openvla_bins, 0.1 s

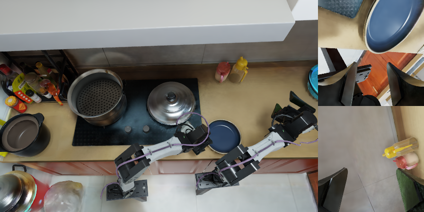R 576 -26 951, 47 -62 63, -26 59 77, 86. L 241 199 1064, 50 8 86, 64 -71 -31, 51. Camera 1152, -5 -45 -89

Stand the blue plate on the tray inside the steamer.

128 128 128 128 128 128 255 128 128 128 128 128 128 153
